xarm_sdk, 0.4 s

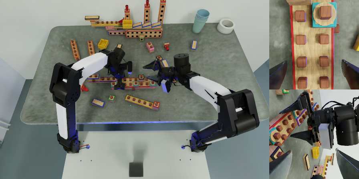R 330 -62 167, 27 90 -35, 21 30 93, 66. L 352 65 38, 0 -26 -97, -100 0 0, 84. Camera -125 -9 823, 48 1 -88, -1 -100 -1
right.set_servo_cartesian([329.8, -62.5, 167.1, 110.7, -6.3, 160.6])
right.set_gripper_position(631)
left.set_servo_cartesian([351.5, 65.0, 38.4, 179.7, -15.0, -89.8])
left.set_gripper_position(805)

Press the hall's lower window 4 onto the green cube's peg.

right.set_servo_cartesian([329.8, -62.6, 166.9, 110.7, -6.3, 160.5])
right.set_gripper_position(633)
left.set_servo_cartesian([352.8, 60.6, 21.9, 179.5, -15.0, -89.4])
left.set_gripper_position(807)
